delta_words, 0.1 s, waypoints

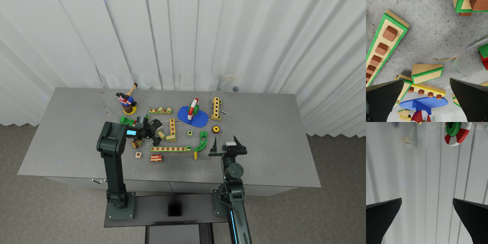R 196 832 345, -4 4 100, -100 2 -4, 86. L -175 1083 473, 39 87 31, -62 0 79, 77. Camera 1137, -1 89 46, 100 1 0

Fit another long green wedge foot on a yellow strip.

R right 0 L right 3 down 4 away 3 tipaway 0 open 1
